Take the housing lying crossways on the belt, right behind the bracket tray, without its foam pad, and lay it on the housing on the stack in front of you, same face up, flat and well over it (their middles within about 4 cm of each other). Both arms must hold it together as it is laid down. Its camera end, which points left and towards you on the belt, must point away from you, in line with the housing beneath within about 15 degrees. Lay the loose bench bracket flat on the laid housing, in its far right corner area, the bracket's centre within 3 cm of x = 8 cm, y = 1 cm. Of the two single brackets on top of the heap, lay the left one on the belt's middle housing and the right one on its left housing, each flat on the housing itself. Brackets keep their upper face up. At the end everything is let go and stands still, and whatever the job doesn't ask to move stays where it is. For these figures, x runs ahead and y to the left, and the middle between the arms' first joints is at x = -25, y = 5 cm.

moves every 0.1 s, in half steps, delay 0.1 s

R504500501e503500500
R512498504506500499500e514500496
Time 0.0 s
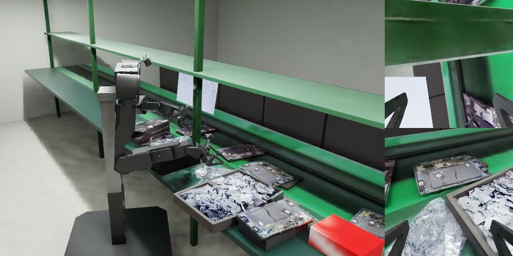C520 R536683635591539511513499401099e419678610 L503668747592538512463592491099e400652792

R526494506513502500500e529500492
R544488515520504501500e551500490
R561484513523504500500e571496482
R568486511524504501500e581492475
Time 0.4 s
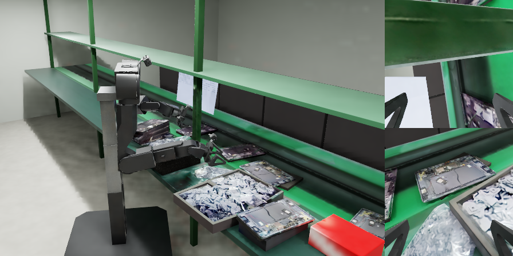C520 R543681637592537514509515402099e426678609 L503668747592538512463592491099e400652792

R575492506526508506500e590486474
R578494508527508511500e597480475
R582496509529508515500e604474472
R583498502528510517500e606466472
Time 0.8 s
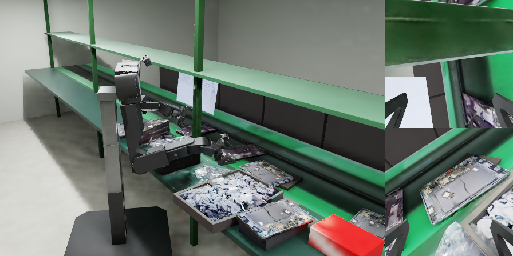C520 R557680640590541516499540408099e444674605 L503668747592538512463592491099e400652792

R580504492524512521500e606458469
R575508486523514526500e603450470
R571506482520516529500e603442470
R563506476516518531500e598436470
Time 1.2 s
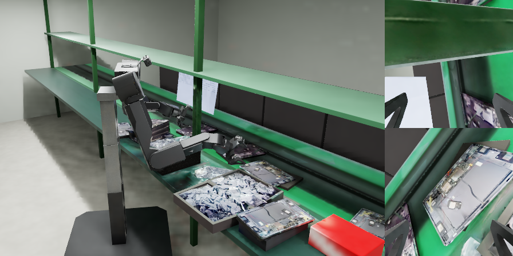C520 R571681640582554518480557420099e463666601 L503668747592538512463592491099e400652792

R555504467512518533500e590432470
R545502459511518534500e582428471
R536498455510520533500e572428470
R527494450508520532500e562430473
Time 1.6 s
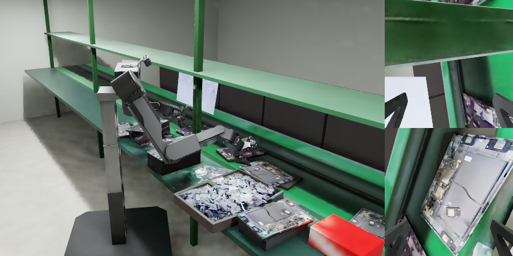C520 R579682636568572516455558432099e480653597 L503668747592538512463592491099e400652792

R519490451506518531500e553432475
R513488452504518527500e543438475
R509486453503516522500e536444477
R505488458504512518500e526454480
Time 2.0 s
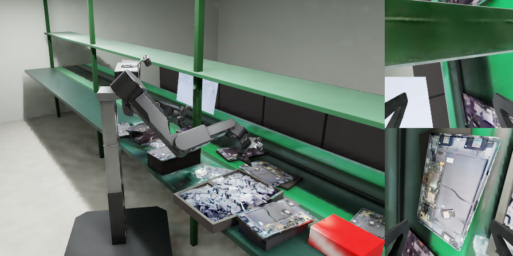C520 R580681630554583514436551442099e489642593 L503668747592538512463592491099e400652792

R503490464502510514500e518466484
R502494471499508507500e510478487
R502496484e505488491
R502498484
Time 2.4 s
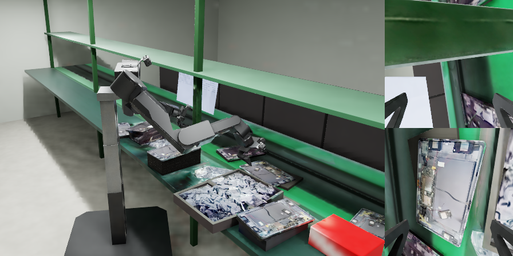C520 R580680628549586514431548446099e492637592 L503668747592538512463592491099e400652792

R502496484
R502498484
R502496484
R503496487
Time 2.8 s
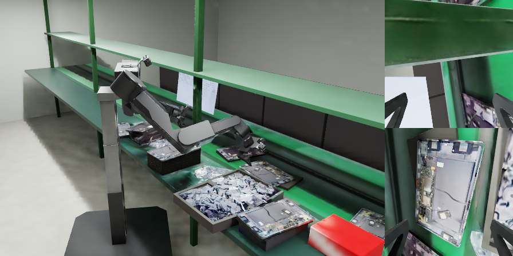C520 R580680627549586513431547446099e492637592 L503668747592538512463592491099e400652792

R504498495
hold
hold
hold
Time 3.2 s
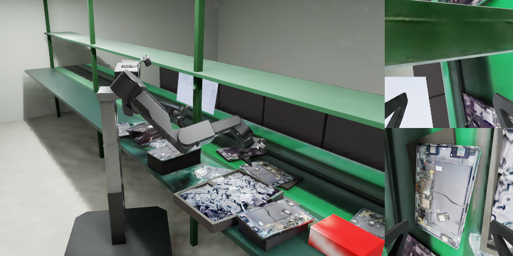C520 R581680625549586512430547446099e492636591 L503668747592538512463592491099e400652792

hold
R499512507502500504490
R500522513503500505490
R501538524505502509474
R501550531507504513480
R498556547510502513469
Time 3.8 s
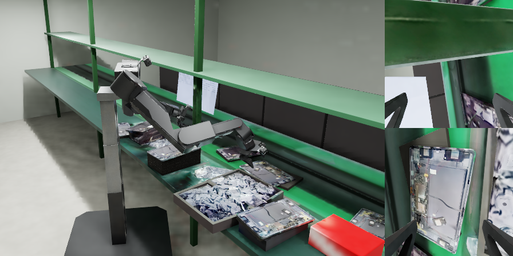C520 R581686624545589512426544449067e493637593 L503668747592538512463592491099e400652792

R498550547511502512481
R498534529507502508490
R499528517503502505500
R502522517
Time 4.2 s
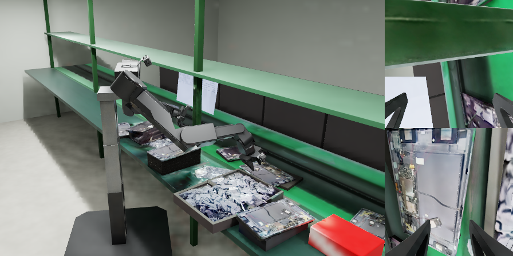C520 R581693628540590514424542451047e495638598 L503668747592538512463592491099e400652792

R500524523
R499522524
R497520520
R495522519503500502500
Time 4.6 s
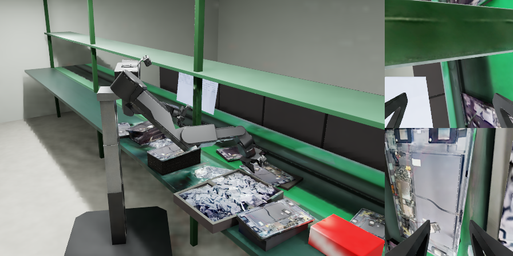C520 R581696629540590514424542451047e495638599 L503668747592538512463592491099e400652792

R495524519
R494526521
R494520521
R492512519
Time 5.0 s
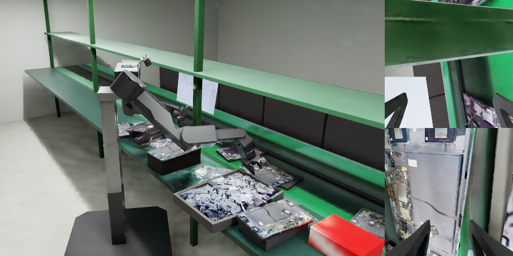C520 R582699629540590514423542451047e495638600 L503668747592538512463592491099e400652792

R494508518
R495506519
R497506520
R495506519
R495506516
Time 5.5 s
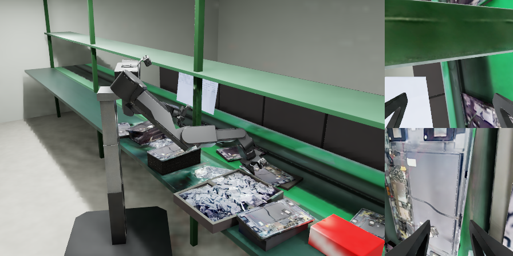C520 R582699630540590515423542452047e495639600 L503668747592538512463592491099e400652792

R498504509
R496506502
R496504502
R497504500
R499504502
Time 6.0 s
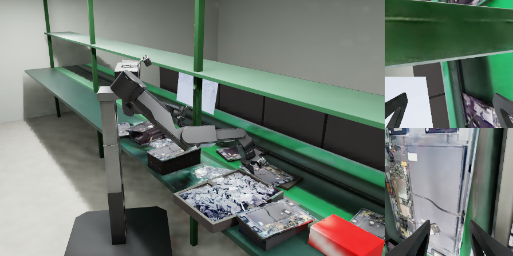C520 R581699631540590516423542452047e495639601 L503668747592538512463592491099e400652792

hold
hold
hold
hold
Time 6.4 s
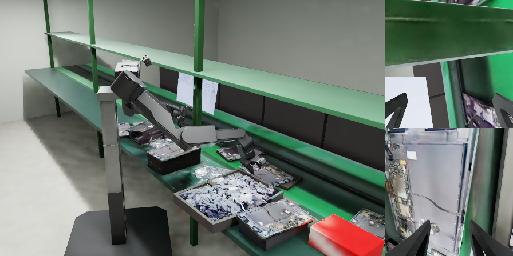C520 R581699632540590516423542452047e495639602 L503668747592538512463592491099e400652792

hold
R498504499
R499508502
R499512504
R498516509500500503500
R499518507
R502516504
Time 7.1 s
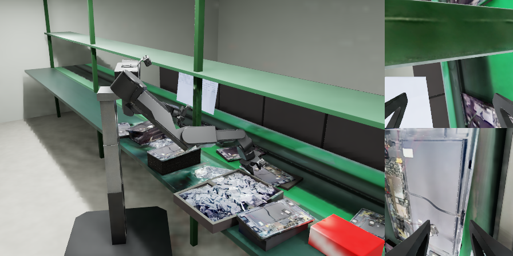C520 R581702633539591517423542452047e495640603 L503668747592538512463592491099e400652792

R508510503
R513506503500500497500
R515502507502502494500
R516498505505502494500
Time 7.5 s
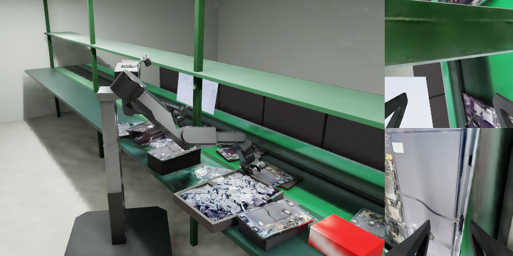C520 R582705634540590517424543452047e496640605 L503668747592538512463592491099e400652792

R516498505505500494500
R516500505
R511498509
R511502509504502498500
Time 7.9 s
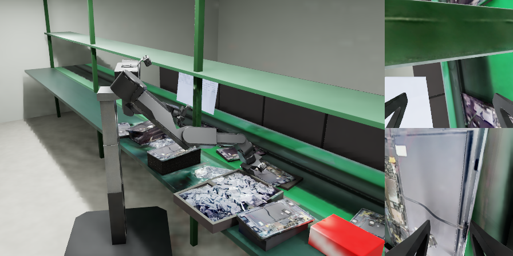C520 R584706634542589518425546452047e496640606 L503668747592538512463592491099e400652792

R511504509
R508502506
R506502505
R508502506
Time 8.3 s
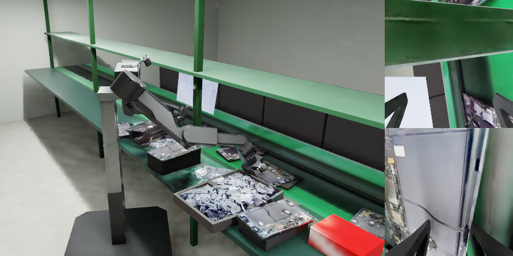C520 R585707635544588519425547453047e497640607 L503668747592538512463592491099e400652792

R505502504
R503500502
R505496504
R505498504
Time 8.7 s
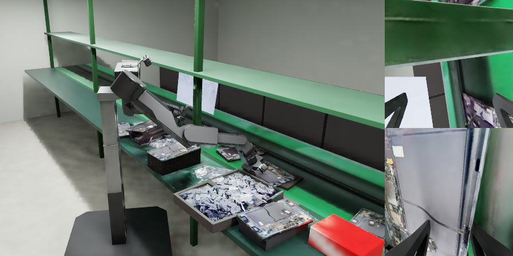C520 R586707635543588519425547453047e497639608 L503668747592538512463592491099e400652792

R505498504
R503498502
R503496505
R505494504
R505496504
R505496504
R500498503501500498488
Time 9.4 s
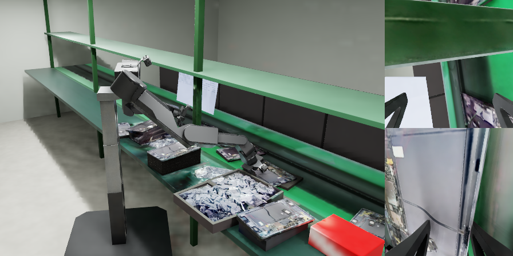C520 R586707635543588519425547454047e498639608 L503668747592538512463592491099e400652792

R497502500501500498488
R497492500501500496481
R491492498501498496483
R491486495507498491480
